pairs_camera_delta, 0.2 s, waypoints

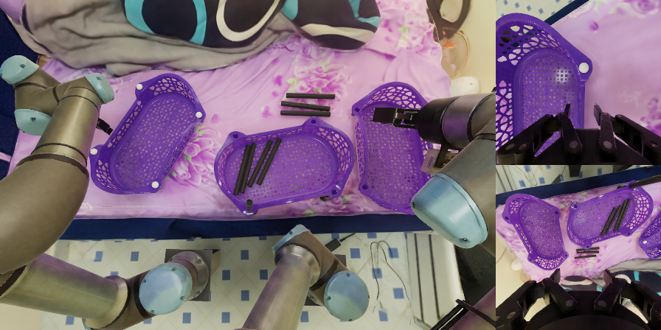R 317 -99 522, -2 -21 98, -99 -12 -5, 88. L -528 -135 888, 12 32 94, -88 -40 25, 50. Camera 933, -1 -26 -96

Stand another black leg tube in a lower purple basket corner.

R: position x=+11 y=-57 z=+57 rotation rx=-4.4 ry=-12.3 rz=+15.9 | L: position x=+0 y=+0 z=+0 rotation rx=-0.1 ry=-0.1 rz=-0.1 grip=-1
